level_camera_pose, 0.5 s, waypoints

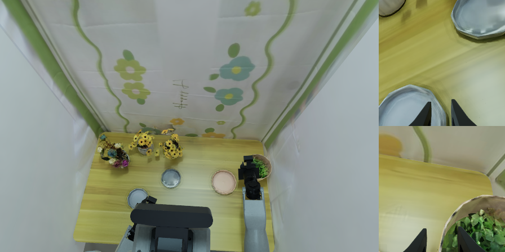R 322 1187 441, 8 56 82, 99 -16 2, 28. L -190 1269 271, 10 58 81, 88 33 -34, 18. Camera 1323, 2 87 49, 100 -2 0
R581797360508556582599484502028 L452817318510558581588533466018

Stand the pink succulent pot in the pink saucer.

R580799360507557582599484502000 L452817318510558581588533466020
